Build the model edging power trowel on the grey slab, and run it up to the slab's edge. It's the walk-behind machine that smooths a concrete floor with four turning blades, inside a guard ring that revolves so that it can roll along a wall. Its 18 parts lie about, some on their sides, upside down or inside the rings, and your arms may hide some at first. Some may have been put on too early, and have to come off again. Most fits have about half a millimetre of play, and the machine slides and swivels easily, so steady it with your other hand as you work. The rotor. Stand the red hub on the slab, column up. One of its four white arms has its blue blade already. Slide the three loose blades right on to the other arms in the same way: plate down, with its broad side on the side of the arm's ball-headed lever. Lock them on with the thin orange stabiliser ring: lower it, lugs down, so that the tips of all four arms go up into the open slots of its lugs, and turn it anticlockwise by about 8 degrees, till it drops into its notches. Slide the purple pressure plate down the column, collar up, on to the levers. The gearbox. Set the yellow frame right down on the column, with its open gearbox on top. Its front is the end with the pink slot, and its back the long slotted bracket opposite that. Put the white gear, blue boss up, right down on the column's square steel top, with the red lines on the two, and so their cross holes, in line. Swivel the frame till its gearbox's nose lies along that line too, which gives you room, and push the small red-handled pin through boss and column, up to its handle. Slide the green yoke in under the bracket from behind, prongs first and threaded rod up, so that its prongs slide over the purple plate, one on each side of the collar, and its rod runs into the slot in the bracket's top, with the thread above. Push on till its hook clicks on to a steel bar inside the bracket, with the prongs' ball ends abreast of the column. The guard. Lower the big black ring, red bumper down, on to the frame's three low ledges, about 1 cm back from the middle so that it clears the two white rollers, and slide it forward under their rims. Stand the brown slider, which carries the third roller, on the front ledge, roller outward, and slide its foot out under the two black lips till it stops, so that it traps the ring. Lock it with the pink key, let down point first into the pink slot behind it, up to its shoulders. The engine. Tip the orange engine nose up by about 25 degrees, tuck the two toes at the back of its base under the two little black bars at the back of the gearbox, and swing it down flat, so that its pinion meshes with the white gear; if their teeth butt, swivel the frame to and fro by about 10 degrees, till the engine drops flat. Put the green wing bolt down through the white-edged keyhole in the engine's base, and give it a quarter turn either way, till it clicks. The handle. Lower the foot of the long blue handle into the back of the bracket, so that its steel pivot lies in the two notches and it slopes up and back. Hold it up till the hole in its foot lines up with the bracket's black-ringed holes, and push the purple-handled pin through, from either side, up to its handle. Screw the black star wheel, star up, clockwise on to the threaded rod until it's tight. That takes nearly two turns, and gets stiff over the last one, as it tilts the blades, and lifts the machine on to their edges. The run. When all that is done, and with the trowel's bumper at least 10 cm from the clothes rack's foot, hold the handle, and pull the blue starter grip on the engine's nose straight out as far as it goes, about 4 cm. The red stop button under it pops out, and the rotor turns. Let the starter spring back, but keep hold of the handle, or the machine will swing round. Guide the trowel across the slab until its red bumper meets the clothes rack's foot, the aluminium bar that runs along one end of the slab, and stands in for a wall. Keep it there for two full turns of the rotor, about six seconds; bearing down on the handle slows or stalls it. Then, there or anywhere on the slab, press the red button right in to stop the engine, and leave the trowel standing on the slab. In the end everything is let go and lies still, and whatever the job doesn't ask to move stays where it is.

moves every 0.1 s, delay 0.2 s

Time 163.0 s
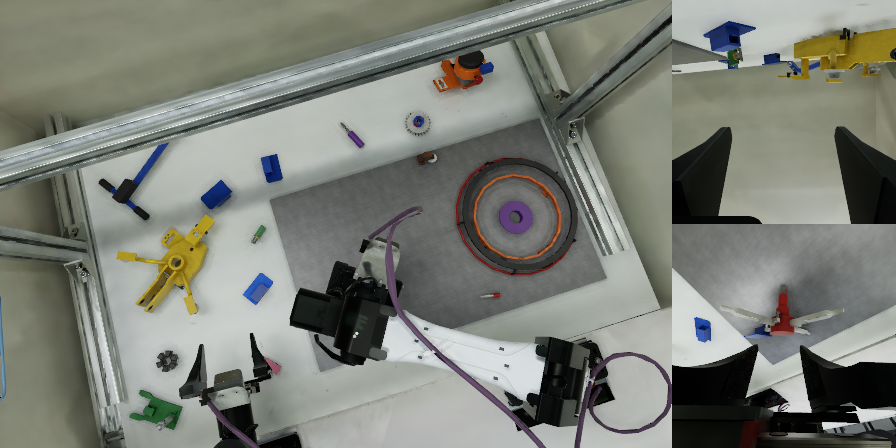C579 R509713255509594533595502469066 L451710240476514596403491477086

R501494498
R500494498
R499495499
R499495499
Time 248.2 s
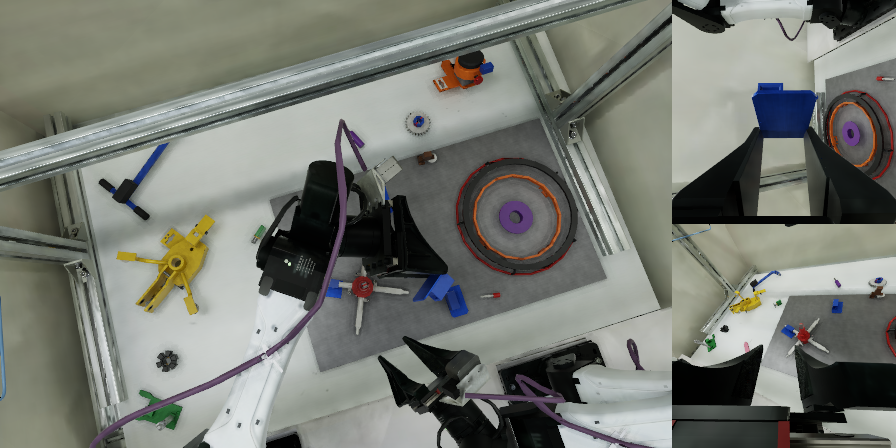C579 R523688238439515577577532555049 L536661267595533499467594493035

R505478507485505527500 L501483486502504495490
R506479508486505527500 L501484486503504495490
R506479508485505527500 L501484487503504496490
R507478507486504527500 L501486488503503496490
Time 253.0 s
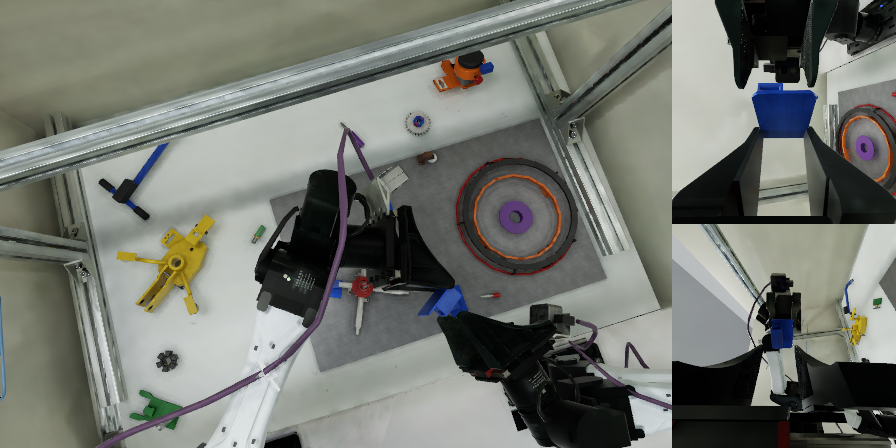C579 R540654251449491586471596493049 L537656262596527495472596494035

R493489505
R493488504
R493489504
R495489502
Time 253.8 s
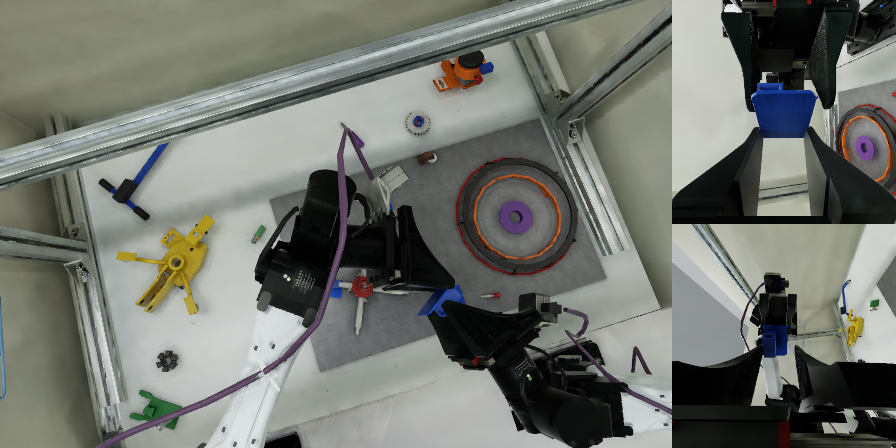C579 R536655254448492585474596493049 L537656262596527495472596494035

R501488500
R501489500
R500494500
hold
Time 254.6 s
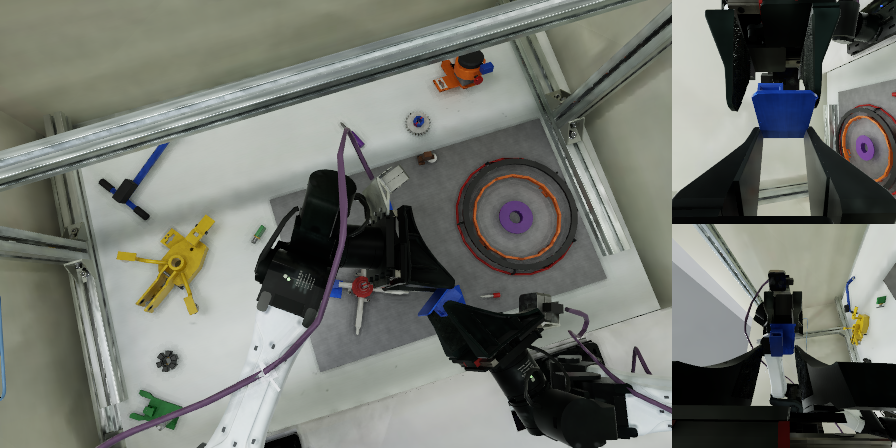C579 R536653254447492585472596492049 L537656262596527495472596494035

R501500500501500500460
R500500500501500500460
R500500500501500500463
R500501500501500499484
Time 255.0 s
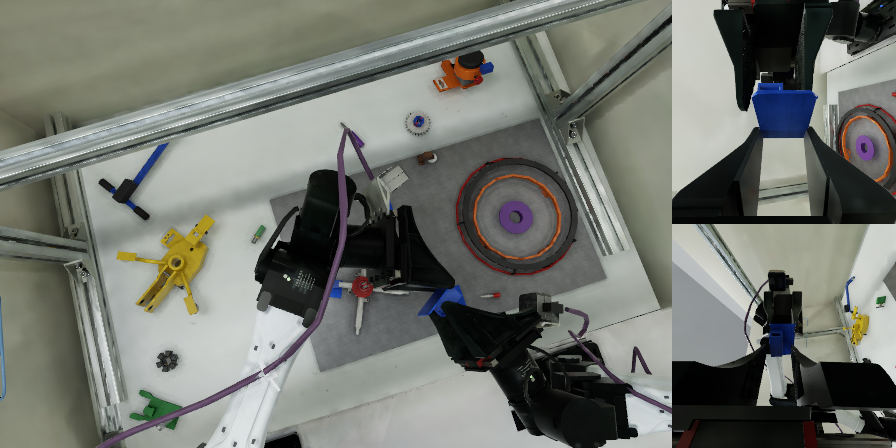C579 R536652254447492585472596492027 L537656262596528495472596494035

R500501500501500499484
R500501500501500499484
hold
hold
hold
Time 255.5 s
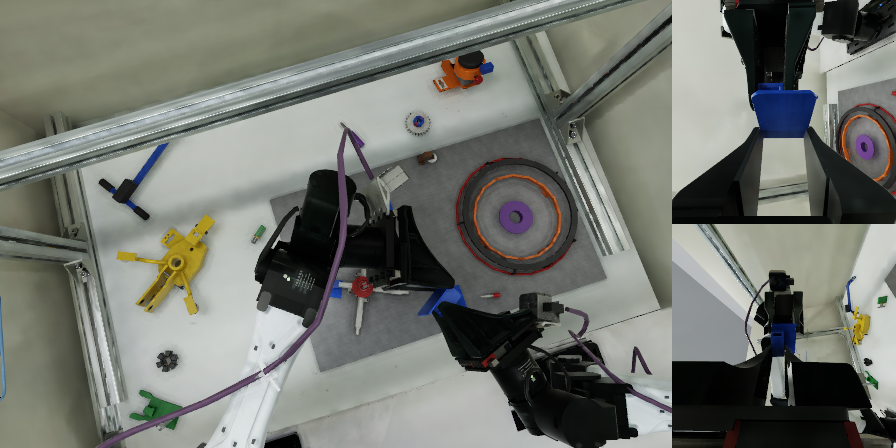C579 R536652254448491585472596492017 L537656262596528495472596494035

hold
hold
R500502499
R500502500
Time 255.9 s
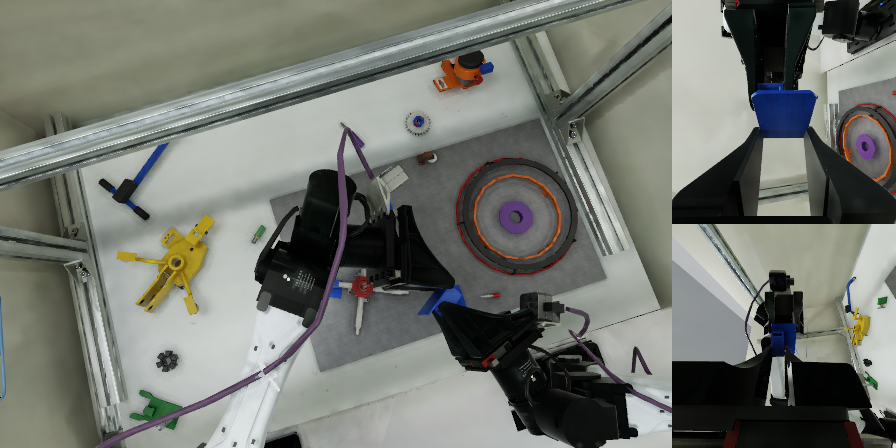C579 R536652254448491585472596493017 L537656262596527496472596495035

R500502499
R500502499
R500502500
R500502500
R500502500
R500502500
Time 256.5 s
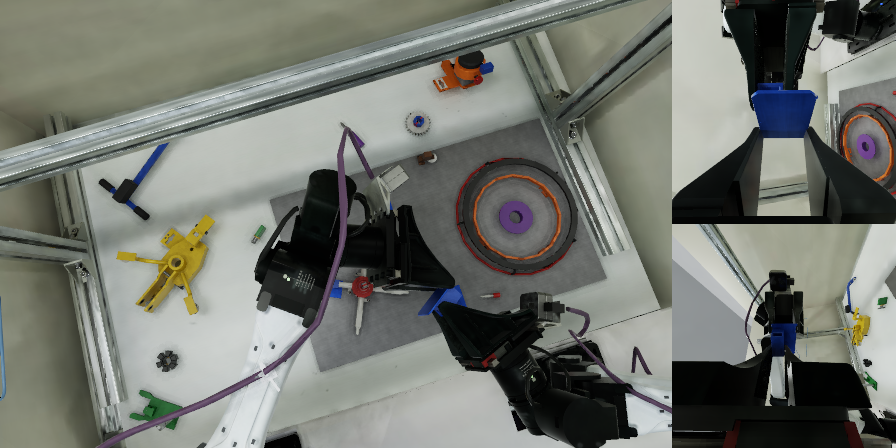C579 R536652254448491585472596493017 L537656262596527495472596495035

hold
R500502500
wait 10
L500501499500500500524
L500501499500500500524
L500500499500500500523
L500501500
R500495500
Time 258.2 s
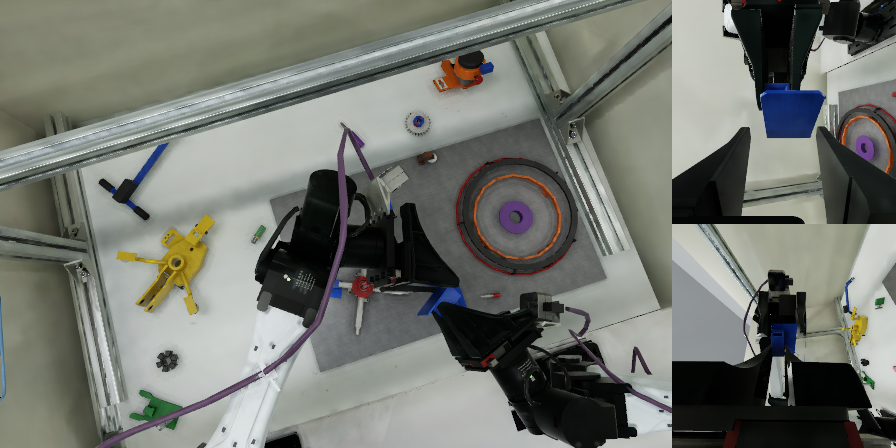C579 R536653254447492584474596493017 L537656262596527495472596493057

R501495500
R501495500
R501495500 L499499500
R501495500 L498498500
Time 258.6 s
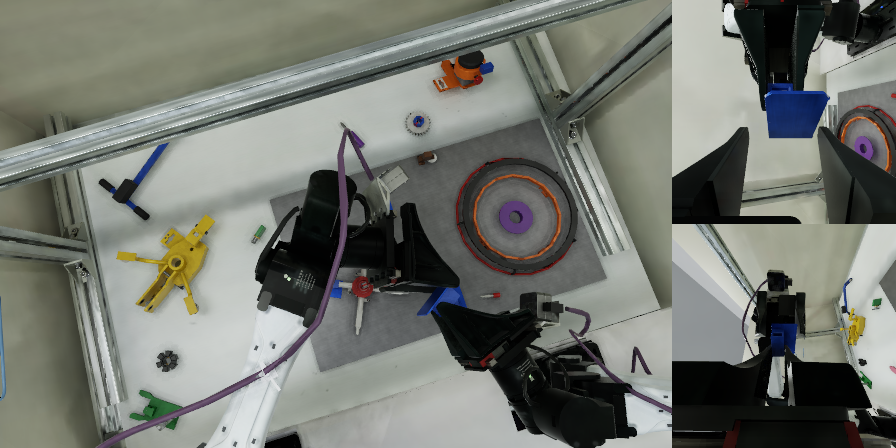C579 R536654254447492585474596493017 L537656262596528495472596493058

R500495500 L492497501
R500495500 L486495501
R501495500 L477494501501500501500
R501496500 L469490502501499501500
R499501498499499499490 L467496502498496503491
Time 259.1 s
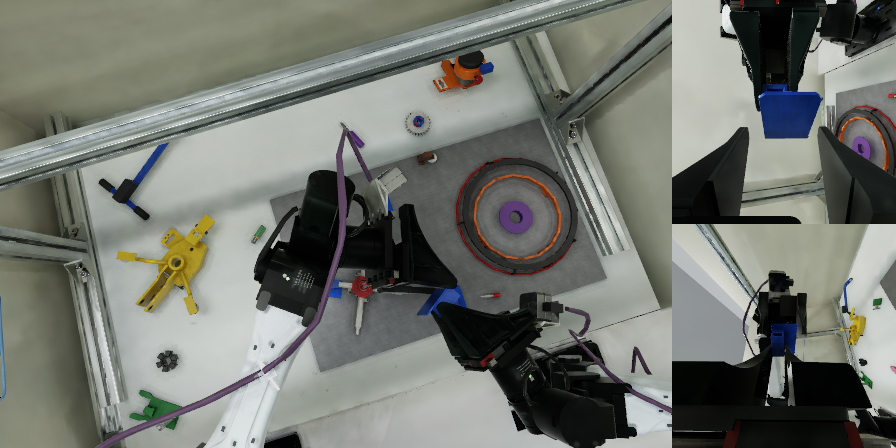C579 R536654254447492584474596493017 L536657262596528495471596493058

R497505497498498496490 L469507501494494505491
R492516494496496489490 L475522500489491509493
R489525491495494483490 L478530499487487512500
R486534489493492478490 L480535499486484515500
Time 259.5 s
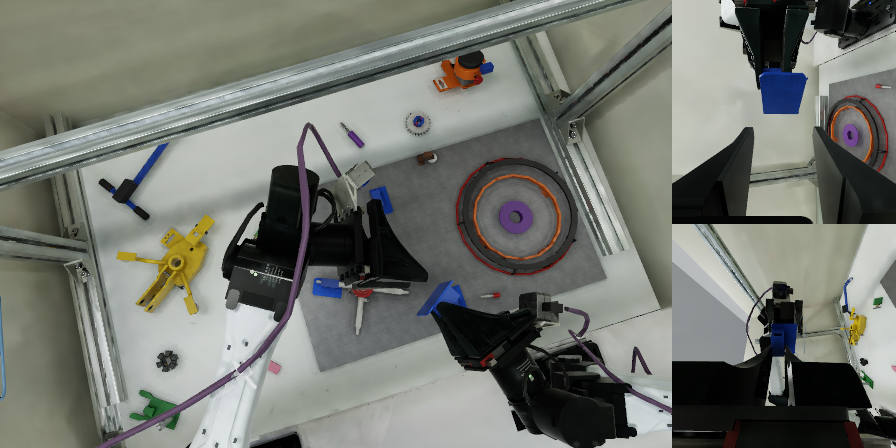C579 R535654254447493585474596492017 L526656264595531499469595489050

R483543486492490473490 L480533500487482516500
R483548486492489470490 L479531503487481517500
R484550486491489469490 L479533506487480517500
R487551485491489470490 L479535508487479518500
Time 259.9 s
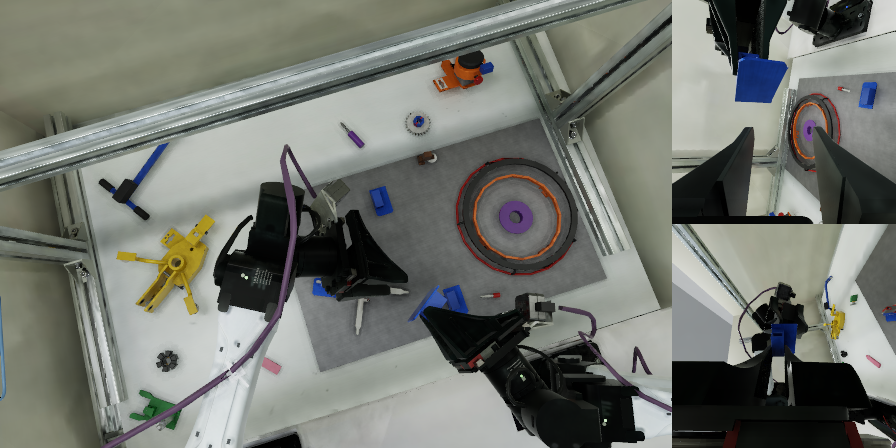C579 R532660252442507581490598485017 L521668263590543504460587470050

R488550485491489470490 L478537508486479518500
R490549486491489470490 L478536509487479518500
R490548487491490471490 L477535510487478518500
R492546488491490471490 L476536509487478518500
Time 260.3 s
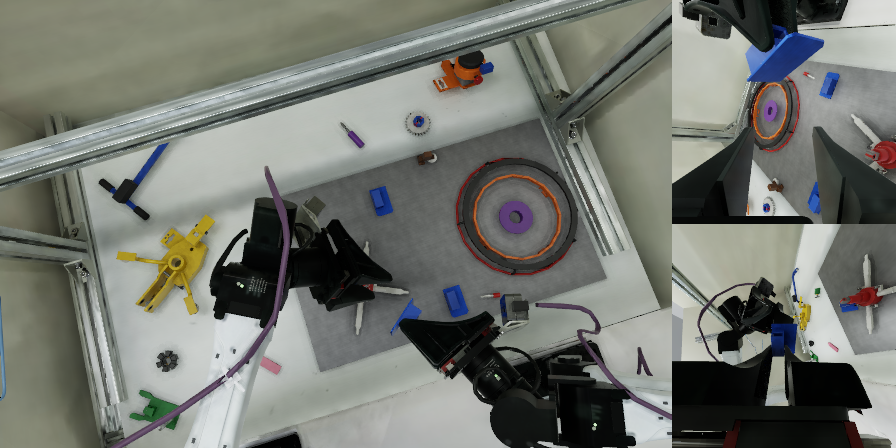C579 R526673248438530573519596477017 L516679263581558510454573450050

R492545487491490472490 L476536509487478519500
R493544487491490472490 L476536509487478519500
R494543487492490472490 L476536509487478519500
R495542487492490472490 L476538508486478519500
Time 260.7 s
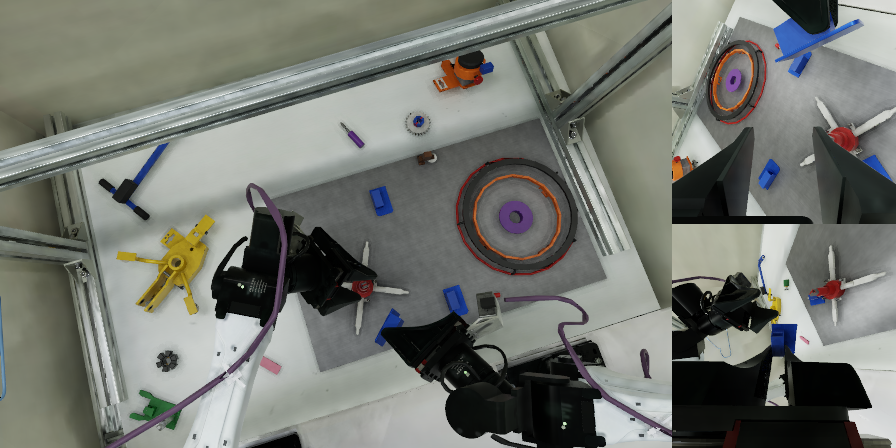C579 R521686244442552563545585472017 L511691263568572513453557433050

R496542487493489471490 L476540507485478519500
R497541488493489471490 L475542507485478520500
R497541488493489471490 L475546506483478520500
R498541488493489471490 L474550504481478520500
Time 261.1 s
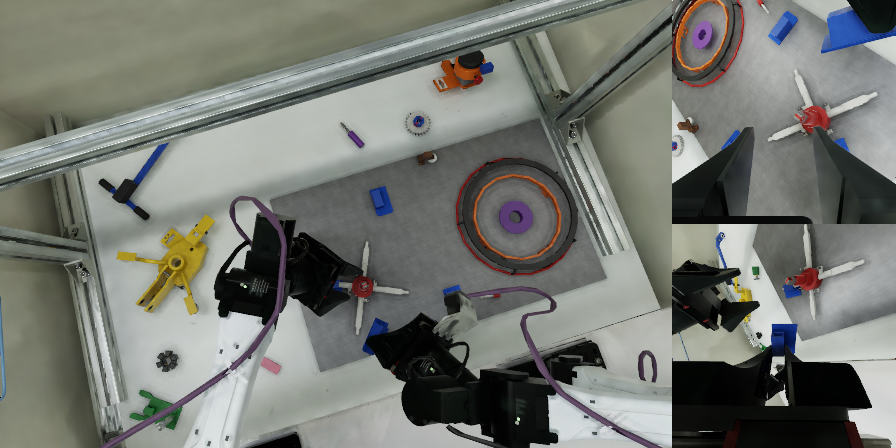C579 R516698241452570553566569470017 L506700265554583515458542419050

R500540487492488471490 L473552503480478520500
R501540488492488470490 L473550500480479520500
R503539488492488470490 L473548499481479520500
R503538488492488470490 L475542498482481519500
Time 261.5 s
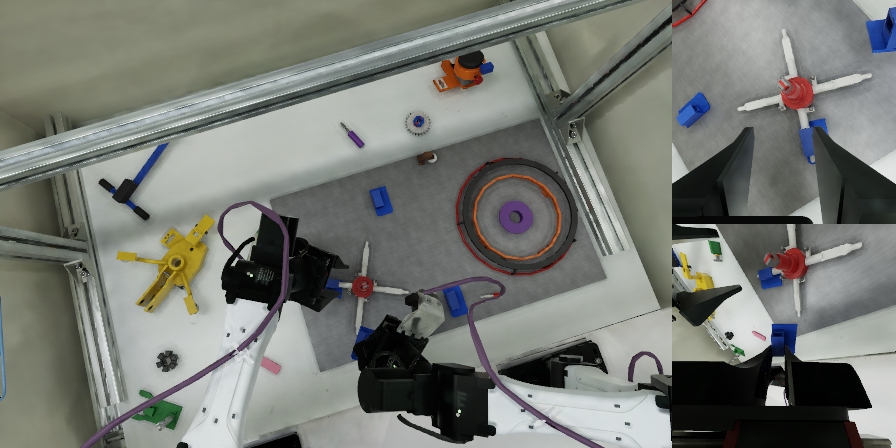C579 R511710237466584543583548472017 L500711267538592511469524408050

R506537487493488470490 L477536498485483517500
R511526490495491476490 L482525497489488513500
R514522491495492478490 L487514498493492510500
R516517491496492479490 L491507499495495507500
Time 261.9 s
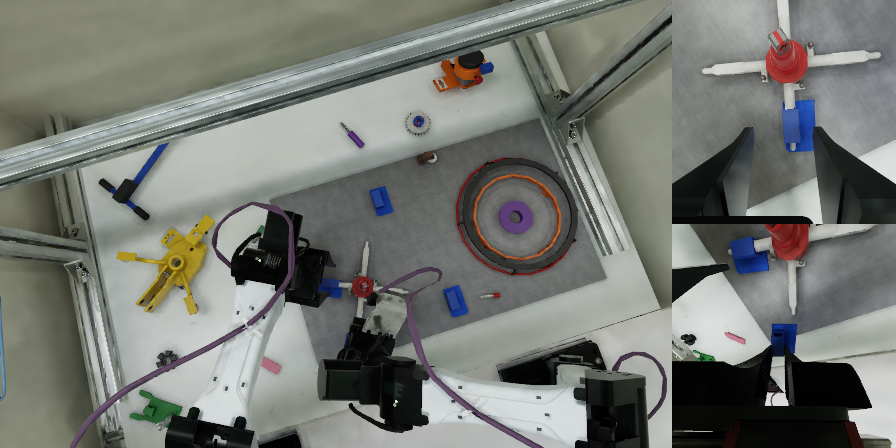C579 R506721234482593533594526478017 L495722267524597502482507402050

R514513492496493482490 L492505498496496506500
R514515495497494484490 L493505498496497505500
R518514496498495485490 L494505499496498505500
R517511499499496488490 L495504499497499504500
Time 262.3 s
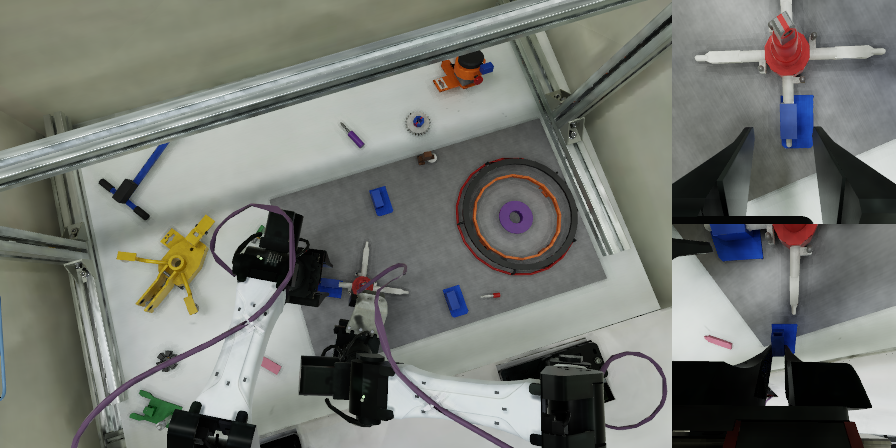C579 R504727232492595529598513483017 L494724267522598501486504401050

R516510501499497490490 L496503500498499503500
R516509502500498492490 L498501499
R516508503500498492490
R515510504500499493490
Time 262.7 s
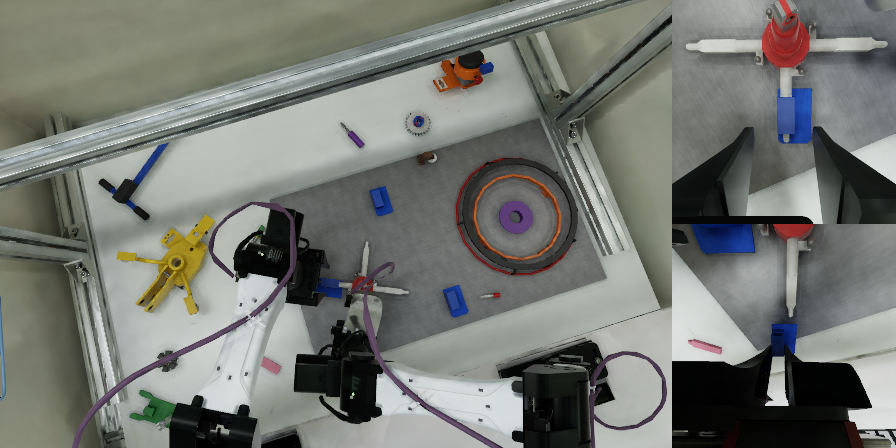C579 R505730231497596527599507485017 L493725267518598498487501401050

R516513505500499493490
R515512505500499493490
R517511504500499492490
R517510503500499492490
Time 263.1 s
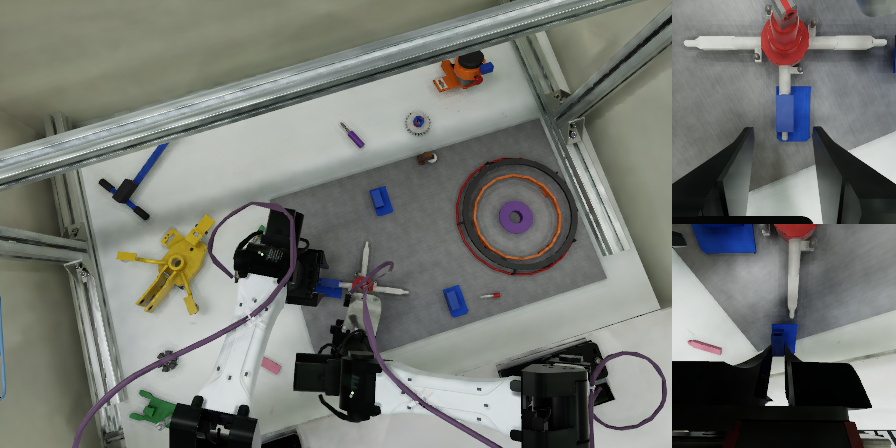C579 R505731232497596527599508485017 L492725266517598498488500401050

R517508502500499492490
R517507502500499492490
R517507502500499492490
R517507502500499493490
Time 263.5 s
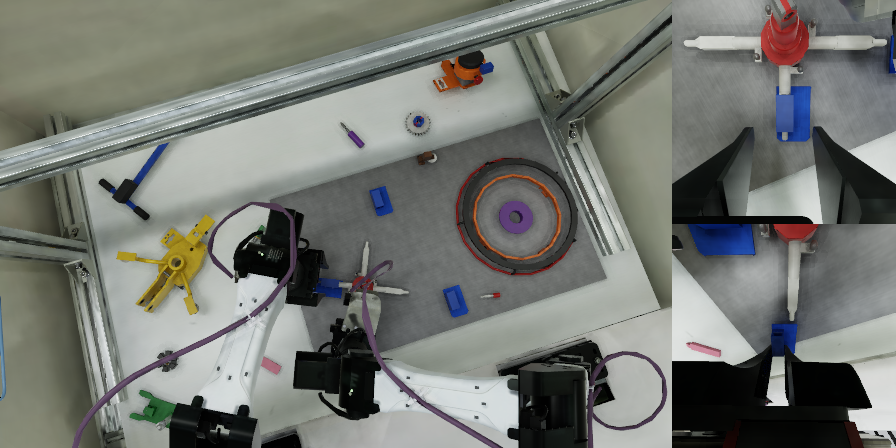C579 R505732232497596527599507485017 L492725266517598498488500401050

R515506502500500494490
R511503501500500495490
R505500500
hold
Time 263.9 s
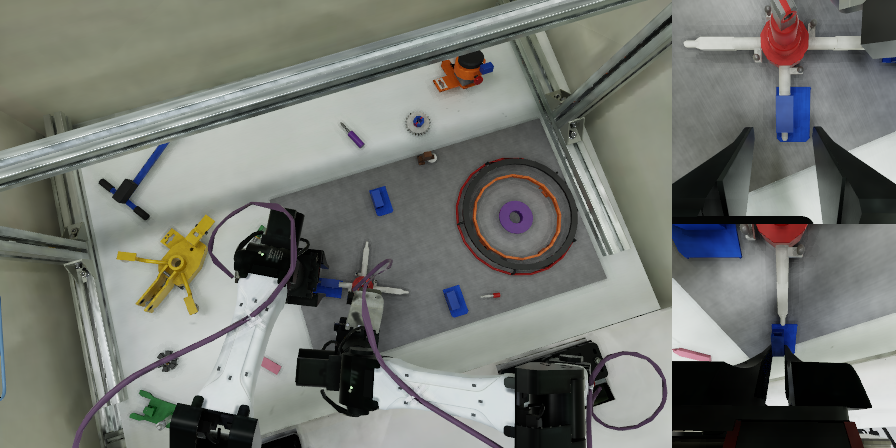C579 R508733232502596527599502486017 L492725266517598498488500401050

R499498500
R497498500
R497498500
R497498500
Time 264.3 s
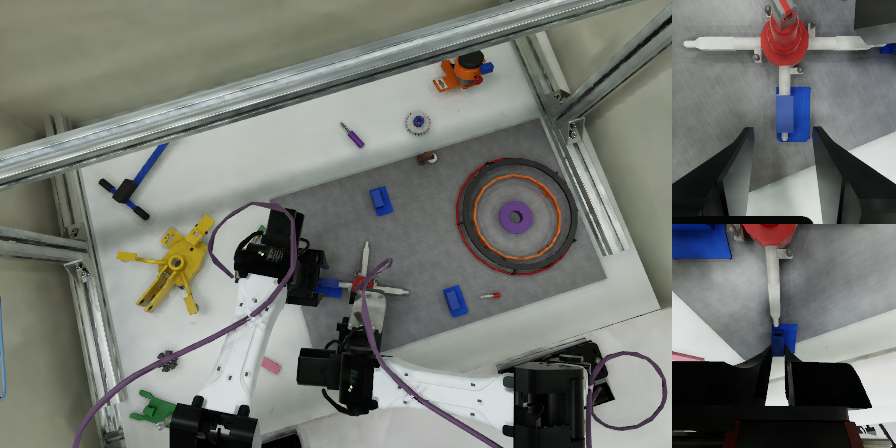C579 R510734232504596526599500486017 L492725266517598498488500401050

R497498500
R497498500
R497498500
R497498500
R497498500
R497498500
R497498500
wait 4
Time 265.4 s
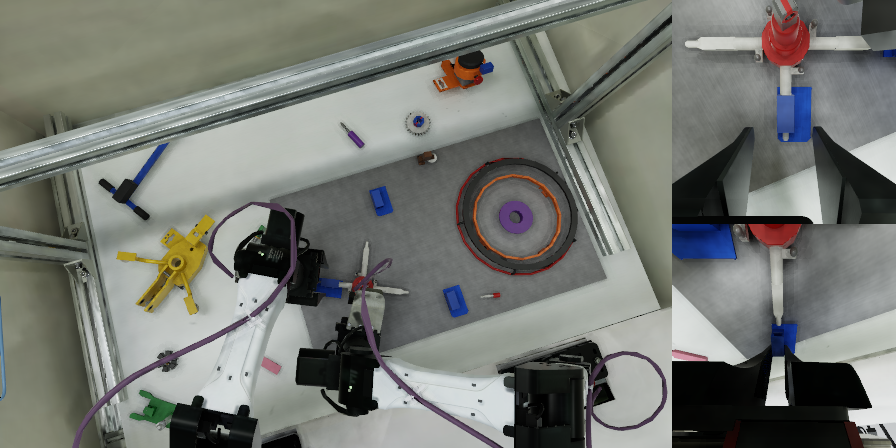C579 R509733232503596527599501486017 L492725267517598498488501401050

hold
L501506499
L503511499
L502511499
L502516496
L501519494
L501521493497500500500
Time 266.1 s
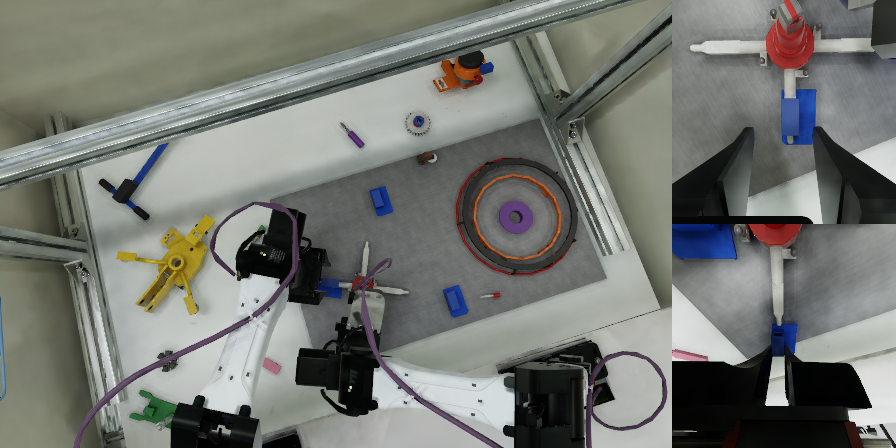C579 R509733232503596527599501486017 L493725268518598501487503401050

L501520493497500500500
L501517494
L501516495
L501516494
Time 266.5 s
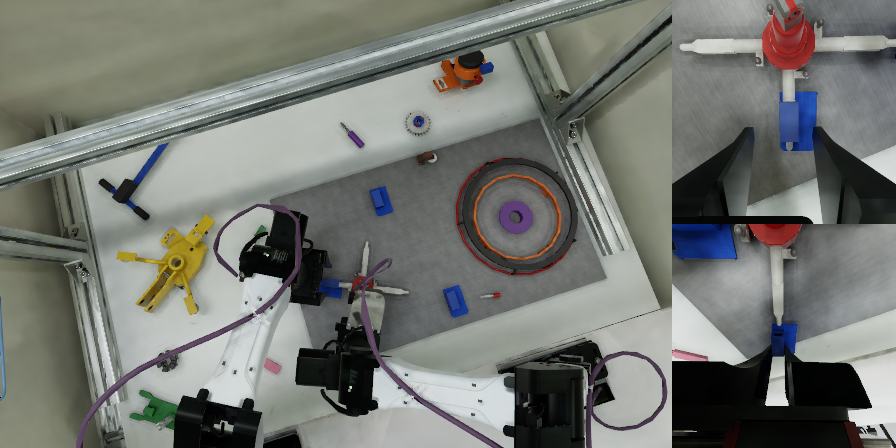C579 R509733232503596527599501486017 L494729267518598500487502401050

L501517493497499500500
L500515493497499500500
L499512493497499500500
L499509493497500500500
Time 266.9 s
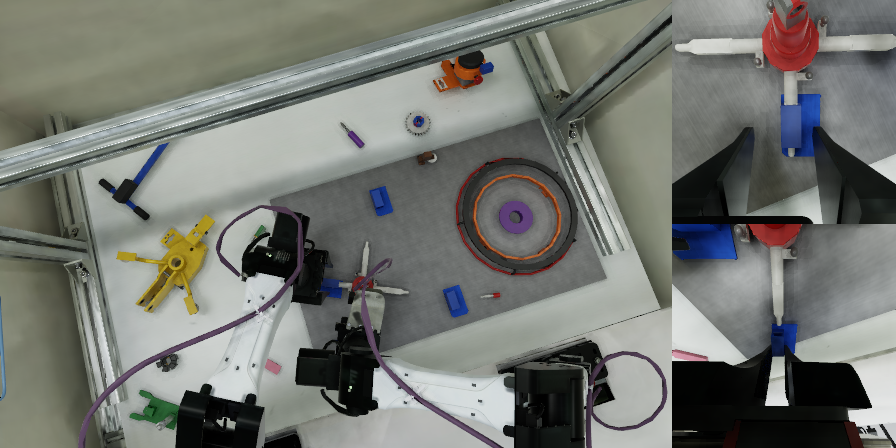C579 R509733232503596527599501486017 L494731267518598500486503401050

L499508493497500500500
L499508492496500500500
L499508492496500500500
L499508493497499500460
L499505494498500500460
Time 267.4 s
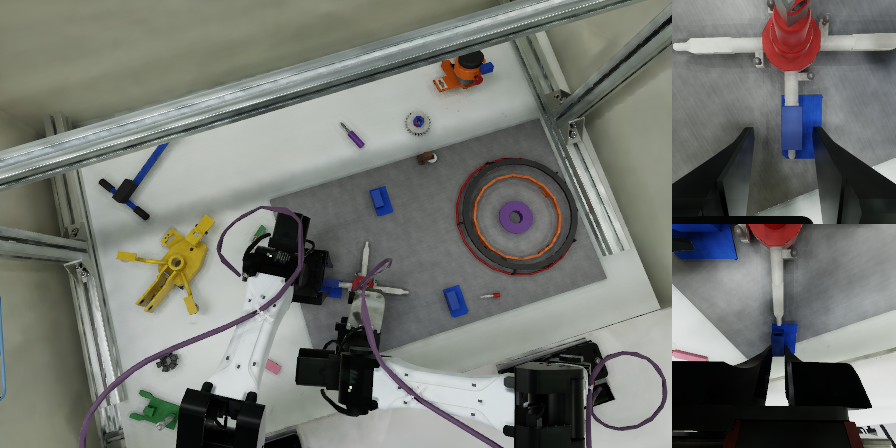C579 R509733232503596527599501486017 L494732268518598500487503401050

L500502497499500500463
L500500500500500499484
L500500500500500499485
L500500500500500499485
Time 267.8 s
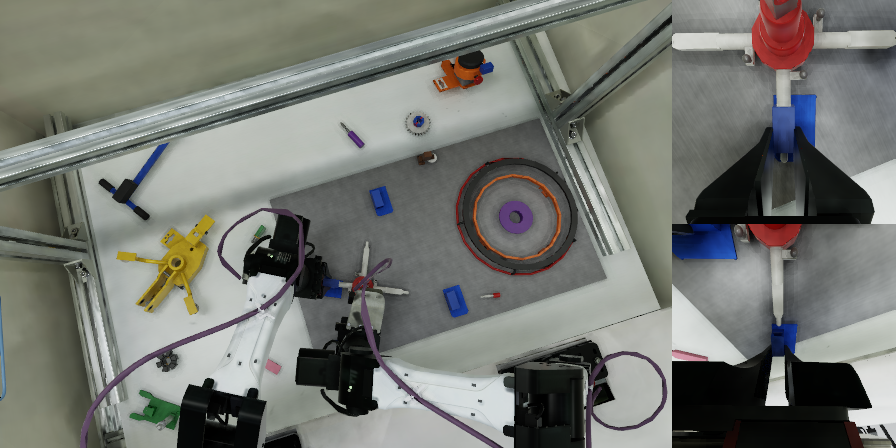C579 R509733232503596527599501486017 L494734266518598499487501401016

hold
hold
hold
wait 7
R501501502
